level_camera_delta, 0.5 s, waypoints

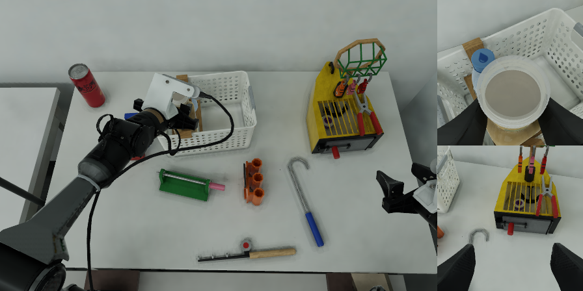R 322 588 225, -16 57 80, 98 0 19, 63. L -107 644 422, 28 64 71, 92 3 -39, 41. Camera 854, -2 90 44, 100 3 0

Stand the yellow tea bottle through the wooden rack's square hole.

R500500500500500500501 L504527499499501500488
